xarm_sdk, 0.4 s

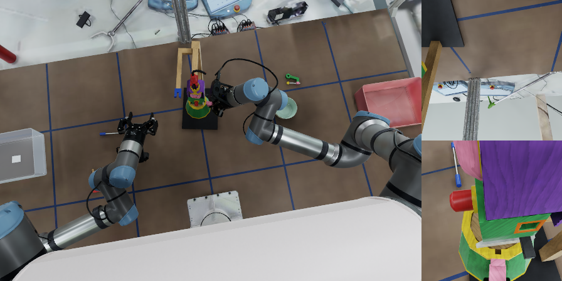R 511 -73 249, 19 48 -86, 93 -37 -1, 17. L 494 219 344, 84 -19 -50, 22 98 0, 82. Camera 155 -8 1347, 18 -3 -98, -18 -98 -1
right.set_servo_cartesian([510.9, -73.5, 248.8, -179.5, -31.0, 67.7])
right.set_gripper_position(162)
left.set_servo_cartesian([493.8, 219.4, 343.6, -179.6, 59.7, 167.6])
left.set_gripper_position(797)

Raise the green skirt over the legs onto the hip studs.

right.set_servo_cartesian([503.9, -71.5, 246.8, -179.4, -30.5, 62.5])
right.set_gripper_position(4)
left.set_servo_cartesian([493.9, 219.6, 343.8, -179.6, 59.7, 167.6])
left.set_gripper_position(793)
